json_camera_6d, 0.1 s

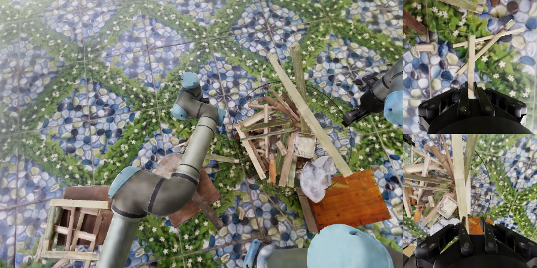R 536 -46 760, 7 42 90, 93 -36 10, 42. L -15 -143 1187, 10 27 96, -98 20 5, 16. Camera 1180, 0 -27 -96
{"right": {"position": [0.536, -0.046, 0.760], "rotation": [-0.369, -0.831, 0.416, 0.927, -0.362, 0.099], "gripper": 0.042}, "left": {"position": [-0.015, -0.143, 1.187], "rotation": [0.174, 0.944, -0.281, -0.979, 0.195, 0.051], "gripper": 0.016}}

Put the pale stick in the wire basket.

{"right": {"position": [0.536, -0.046, 0.760], "rotation": [-0.369, -0.831, 0.417, 0.927, -0.362, 0.100], "gripper": 0.041}, "left": {"position": [-0.019, -0.148, 1.106], "rotation": [0.247, 0.910, -0.334, -0.959, 0.279, 0.051], "gripper": 0.000}}
